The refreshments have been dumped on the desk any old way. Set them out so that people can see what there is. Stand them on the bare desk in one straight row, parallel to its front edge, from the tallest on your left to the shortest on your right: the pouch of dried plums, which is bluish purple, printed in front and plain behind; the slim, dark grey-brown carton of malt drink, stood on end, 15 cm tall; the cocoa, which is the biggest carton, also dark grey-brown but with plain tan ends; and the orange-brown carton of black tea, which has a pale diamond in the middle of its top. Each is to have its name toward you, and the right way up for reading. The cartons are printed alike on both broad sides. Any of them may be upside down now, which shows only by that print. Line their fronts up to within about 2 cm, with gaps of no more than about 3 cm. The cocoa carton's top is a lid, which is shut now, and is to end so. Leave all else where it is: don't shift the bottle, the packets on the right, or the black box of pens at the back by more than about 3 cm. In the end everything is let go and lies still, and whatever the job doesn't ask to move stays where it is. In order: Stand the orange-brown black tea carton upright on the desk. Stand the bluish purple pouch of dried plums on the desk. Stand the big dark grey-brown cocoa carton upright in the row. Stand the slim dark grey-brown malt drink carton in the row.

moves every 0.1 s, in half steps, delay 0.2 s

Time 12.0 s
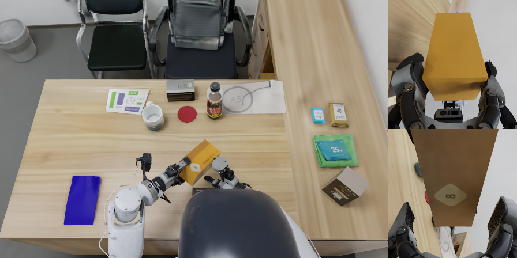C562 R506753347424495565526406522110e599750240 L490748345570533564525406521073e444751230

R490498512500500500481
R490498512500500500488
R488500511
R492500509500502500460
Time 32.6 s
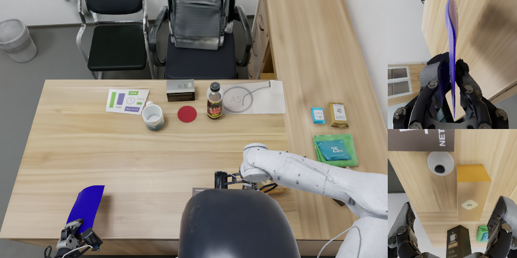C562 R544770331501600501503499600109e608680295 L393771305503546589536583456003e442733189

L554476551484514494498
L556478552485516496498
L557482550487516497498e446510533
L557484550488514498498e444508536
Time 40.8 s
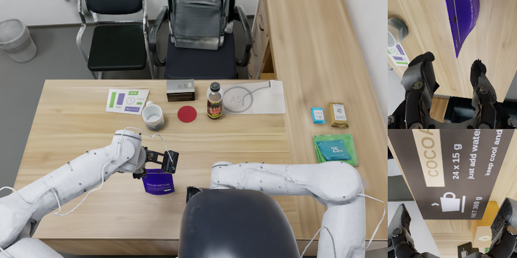C562 R520782321501600500505500600120e587681304 L454741342504598520482520404048e392668280

R500516500
R500516500
R501516498e500520500
R501514498e503518500
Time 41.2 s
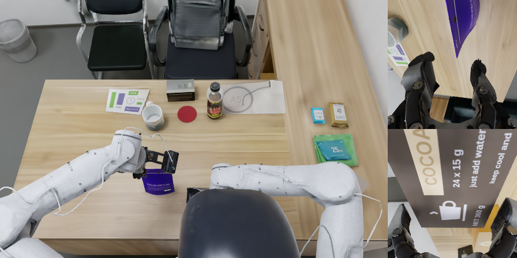C562 R520786321501600500505500600120e586683305 L454741342504598520482520404048e392668280

R500508497500502500460
R500504500500502500460
R500502500500500500460
R500502497500500500460
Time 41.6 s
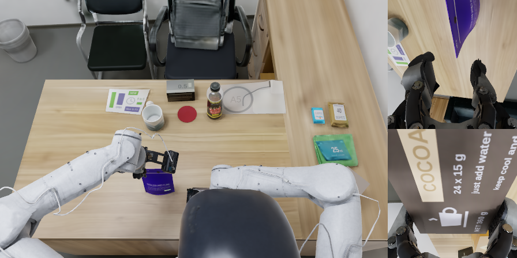C562 R520787321501600500506500600110e586685305 L454741342504598520482520404048e392668280

R500502497500500500460
hold
R500484503496502502490 L518510500510506498512
R501468508493506505490 L537518497518512497512
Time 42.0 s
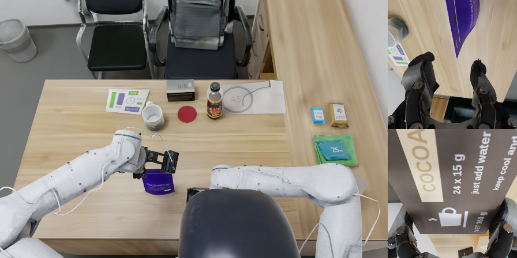C562 R520787321501600500506500600111e586685305 L454741342504598520482520404048e392668280

R498462530487514510490 L554528485521516497520
R500468544480520515490 L563530485527516496513
R504476551477524515490 L568534481528516495520
R508480549476524516490 L571536478528516495514
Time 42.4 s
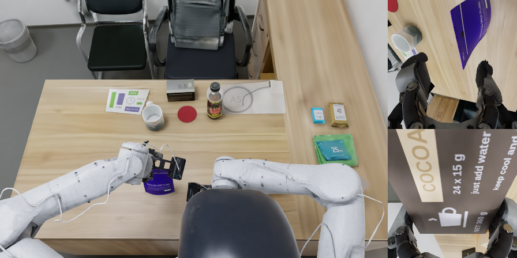C562 R520783323496599491511510599111e588685304 L461744343508594534476535410067e391671280

R510478547477524518490 L569538474527516496520
R513478547477524518490 L567538470528514498513
R513476550477524518490 L567538470529512496520e524552528
R514474551477524518490 L567540470528514498514e530560530
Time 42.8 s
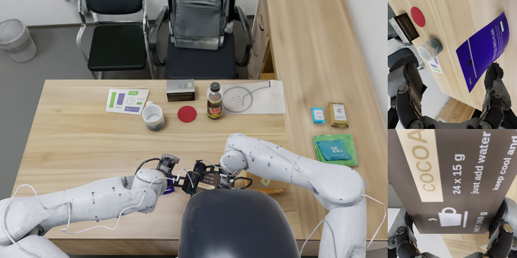C562 R522778332480594473525531591111e590688303 L476749341516580557469559426094e394678284

R513472550483522517490 L567542467528514498520
R510474547487520515490 L564540470527514496514
R504482529494512510490 L540532474514510499508
R500492513499506504490 L531528482511510499500
